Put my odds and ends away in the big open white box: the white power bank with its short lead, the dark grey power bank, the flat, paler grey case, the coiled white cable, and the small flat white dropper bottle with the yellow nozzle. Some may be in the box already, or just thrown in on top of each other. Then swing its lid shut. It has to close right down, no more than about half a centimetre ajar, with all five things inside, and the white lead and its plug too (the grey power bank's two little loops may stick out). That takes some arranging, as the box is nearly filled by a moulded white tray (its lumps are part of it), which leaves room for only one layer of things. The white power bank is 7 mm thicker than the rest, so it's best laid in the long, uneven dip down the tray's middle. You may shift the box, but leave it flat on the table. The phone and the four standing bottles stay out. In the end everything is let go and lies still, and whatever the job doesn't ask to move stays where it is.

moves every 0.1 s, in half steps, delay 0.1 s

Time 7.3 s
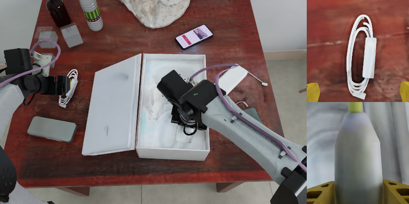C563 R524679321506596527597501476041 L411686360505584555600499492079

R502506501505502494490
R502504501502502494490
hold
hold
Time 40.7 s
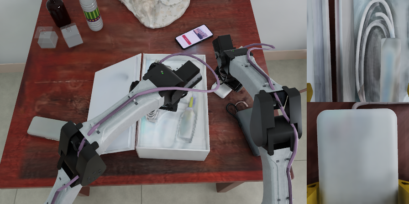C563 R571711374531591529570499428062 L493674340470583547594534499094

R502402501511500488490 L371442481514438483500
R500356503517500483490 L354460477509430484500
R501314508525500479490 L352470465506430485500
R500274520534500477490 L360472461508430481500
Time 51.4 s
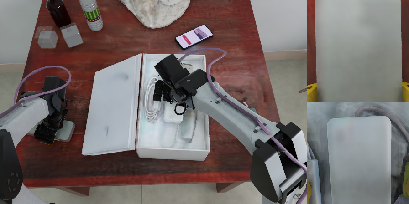C563 R516681344493590543598514488094 L405698327457590507519502598070

R625440447516482492500 L507322490
R634460444517480490500 L515338479
R623474453520476490500 L531376471497520500490
R615478457523472492500 L542404469500540500490
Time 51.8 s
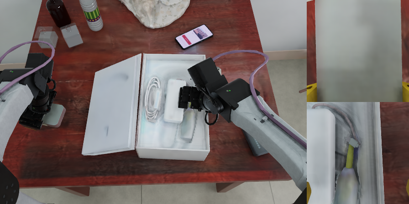C563 R539675332494588546599510495094 L405675329458590509520500598070

R612480460526470491500 L561432470501558498490
R614480461527470493500 L570442479505568496490
R611486462527468493500 L575454485508572496490
R608496462526466491500 L577460489509574494490
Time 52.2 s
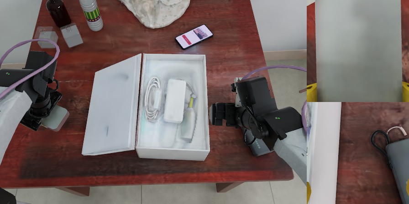C563 R562674321493584554600506504094 L415670324463591518549503587070

R600518464525464493500 L581460494512576494490
R592532465523462492500 L583456501515576493490
R573538474522464494500 L586456503517578493490
R557534482523464495500 L586456503519576491490
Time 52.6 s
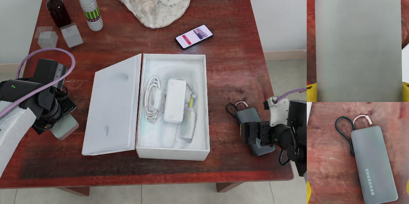C563 R582681311491581558599503511094 L427668321474592528577502563070

R534518497522466496500 L586458503519576491490
R521506505521472495500 L589456503520576490490
R504490515520476497500 L593458505518578488490
R496488516514482498500 L594458503519578487490
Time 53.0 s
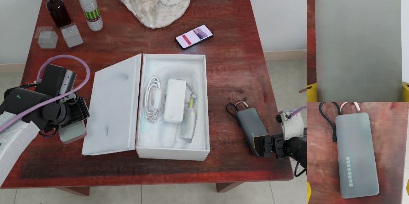C563 R588686309485578561597501522094 L440667319491593535596499527070

R497488515511490498500 L596458503518578486490
R498490513509494501500 L600460501519578484490
R498490513507496500500 L603458500518578481490
R499492512506496502500 L606458500518578481490
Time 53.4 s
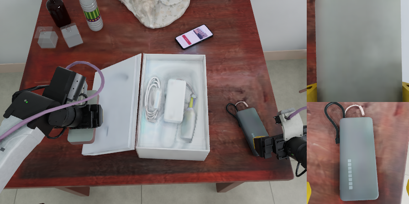C563 R587685309484576563597500525094 L452667317508593534599495490070

R500492510 L606458500518580481490
R500496507 L608458501518580481490
R501496506 L610460505518580478490
R502496504 L613454507519580477490
